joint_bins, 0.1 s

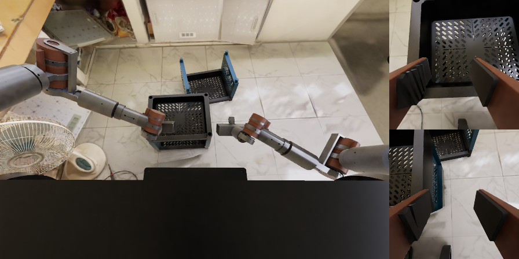R joints -81 78 44 -105 -11 83 61, 478 -173 353, 53 2 -85, 0 -100 -3, 50. L joints -148 -84 19 86 -26 -80 67, 495 172 350, 53 3 -85, 0 -100 -3, 49. Torso joints 200. Base. Head 0 68. Camera 154 -1 1112, 37 1 -93, 0 -100 0

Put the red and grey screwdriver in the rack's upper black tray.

128 128 128 128 128 128 128 173 128 128 128 128 128 128 128 171 128 128 124 127 128 128
